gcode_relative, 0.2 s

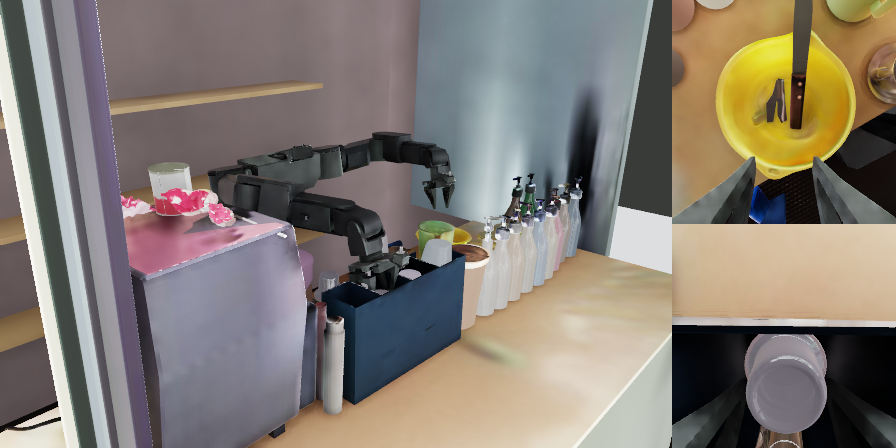R 780 -254 202, 31 2 -95, 2 -100 -2, 61. L 417 477 169, 28 -15 -95, -50 -87 -1, 44. Base. Camera 1589 -1186 829, -67 66 -34, 70 72 0

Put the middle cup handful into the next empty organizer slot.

T1 G91 G1 X0.6 Y-1.4 Z-3.1 A-0.2 B0.0 C-0.2 S57.2
T2 G91 G1 X0.0 Y0.0 Z0.0 A0.0 B0.0 C0.0 S43.6
